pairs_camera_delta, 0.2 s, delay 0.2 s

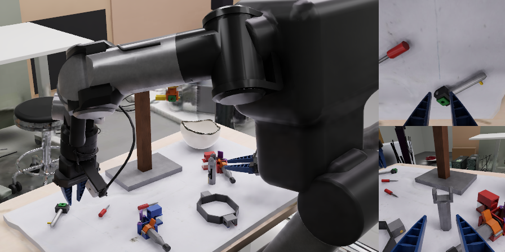R 119 113 1501, -95 10 29, 24 -32 92, 39. L -303 191 1353, -14 85 51, -68 29 -67, 23. Camera 768, 0 -92 -40

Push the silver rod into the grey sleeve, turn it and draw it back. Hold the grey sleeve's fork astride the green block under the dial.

R: position x=+3 y=+6 z=+3 rotation rx=+4.4 ry=-0.3 rz=+2.2 grip=+1 | L: position x=-11 y=-3 z=+1 rotation rx=-3.5 ry=+13.8 rz=+10.4 grip=+1
